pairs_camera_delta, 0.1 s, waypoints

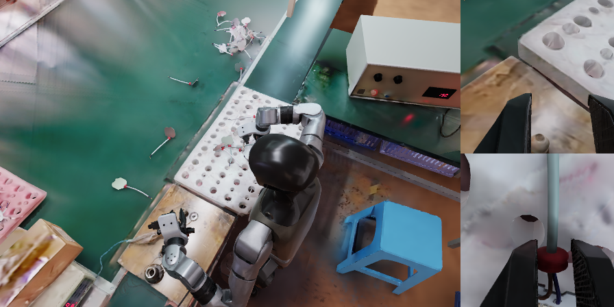R 112 -43 1126, -6 52 85, -15 -85 51, 12. L -164 177 854, -13 -61 79, 97 -23 -2, 23. Camera 983, 0 -52 -86

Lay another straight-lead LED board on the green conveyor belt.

R: position x=+4 y=-1 z=+2 rotation rx=-0.4 ry=+0.1 rz=-0.5 grip=-6 | L: position x=+16 y=-23 z=+6 rotation rx=+3.3 ry=+3.1 rz=+4.2 grip=+1
